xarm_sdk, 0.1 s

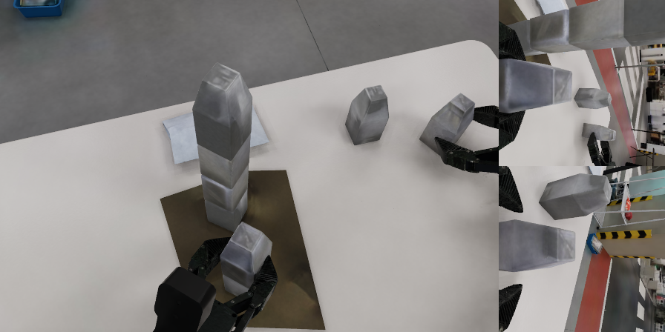R 609 -433 43, 81 40 -42, 44 -90 0, 85. L 445 -18 125, 65 -63 -43, -70 -71 0, 48. Camera 232 42 745, 48 -14 -87, -27 -96 0
right.set_servo_cartesian([609.1, -433.4, 43.1, -179.5, -65.2, 25.9])
right.set_gripper_position(765)
left.set_servo_cartesian([445.3, -18.3, 125.4, -179.5, -64.8, -45.1])
left.set_gripper_position(435)

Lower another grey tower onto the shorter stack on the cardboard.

right.set_servo_cartesian([611.5, -430.8, 38.9, -179.6, -65.3, 26.0])
right.set_gripper_position(730)
left.set_servo_cartesian([445.2, -18.5, 125.5, -179.7, -64.8, -44.9])
left.set_gripper_position(344)
